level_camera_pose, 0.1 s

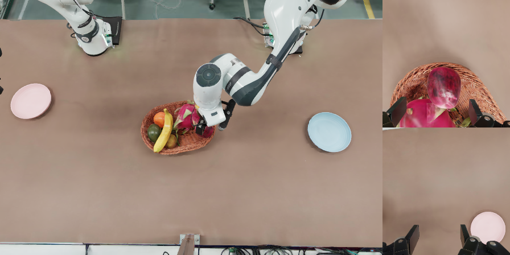R -601 578 334, -2 99 -11, -99 -1 11, 60. L 45 888 347, 1 100 0, -37 0 -93, 85. Camera 1050, -1 94 34, 100 2 0
R350644334498599489401499511060 L511722337501600500463500407085

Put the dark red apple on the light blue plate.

R367655334498600490401500517060 L510739336500600499463499407085
